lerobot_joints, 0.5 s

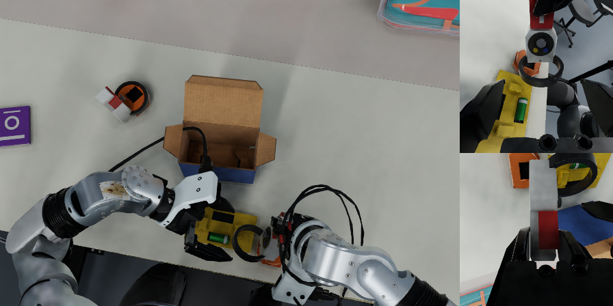R joints -60 -78 48 -39 -19 -26 69, 220 -83 116, 28 29 -92, -7 96 28, 26. L joints -32 44 -18 -33 -61 71 -31, 188 0 92, -6 -86 -50, -87 -20 45, 80. Camera 115 -26 899, 24 7 -97, 28 -96 0
{"right_j1.pos": -60.4, "right_j2.pos": -77.9, "right_j3.pos": 47.6, "right_j4.pos": -39.2, "right_j5.pos": -19.0, "right_j6.pos": -25.5, "right_j7.pos": 69.1, "right_grip.pos": 32, "left_j1.pos": -32.3, "left_j2.pos": 44.4, "left_j3.pos": -18.3, "left_j4.pos": -33.1, "left_j5.pos": -61.5, "left_j6.pos": 71.0, "left_j7.pos": -30.8, "left_grip.pos": 98}

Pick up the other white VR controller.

{"right_j1.pos": -60.2, "right_j2.pos": -77.9, "right_j3.pos": 47.4, "right_j4.pos": -39.1, "right_j5.pos": -19.0, "right_j6.pos": -25.5, "right_j7.pos": 69.1, "right_grip.pos": 18, "left_j1.pos": -30.7, "left_j2.pos": 38.8, "left_j3.pos": -23.3, "left_j4.pos": -32.2, "left_j5.pos": -56.8, "left_j6.pos": 68.6, "left_j7.pos": -26.8, "left_grip.pos": 99}
